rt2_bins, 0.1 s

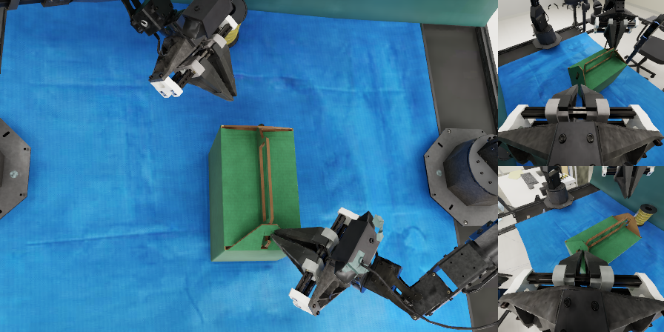R -140 -20 183, 51 69 -51, 81 -59 0, 0. L 81 60 215, -51 -70 -51, -80 59 0, 0. Camera -249 189 892, 29 -22 -93, -5 -98 21

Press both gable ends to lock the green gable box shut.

0 128 128 128 128 128 128 255 128 128 128 128 128 128 255
